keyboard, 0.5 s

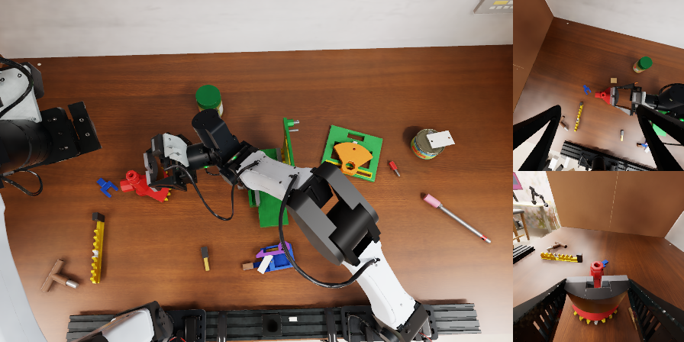R -241 670 267, -96 24 -15, -17 -5 98, 78. L -309 433 226, -17 84 52, 95 0 31, 97. Camera 785, -1 93 36, 100 1 0

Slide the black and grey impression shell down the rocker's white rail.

R> a4 r27 w4 i1 j1 x2
